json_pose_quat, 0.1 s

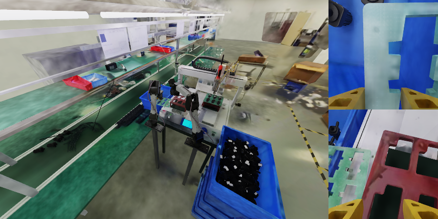R 358 168 372, 65 18 -74, 27 -96 1, 36. L 378 404 209, 22 6 -97, 15 -99 -2, 30. Camera -639 -262 1052, 66 38 -64, 50 -87 0
{"right": {"position": [0.358, 0.168, 0.372], "rotation": [0.047, -0.924, -0.130, -0.358], "gripper": 0.036}, "left": {"position": [0.378, 0.404, 0.209], "rotation": [0.019, -0.990, -0.075, -0.114], "gripper": 0.030}}

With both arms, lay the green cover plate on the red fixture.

{"right": {"position": [0.367, 0.205, 0.365], "rotation": [0.062, -0.910, -0.168, -0.373], "gripper": 0.034}, "left": {"position": [0.379, 0.422, 0.275], "rotation": [0.030, -0.977, -0.143, -0.152], "gripper": 0.017}}
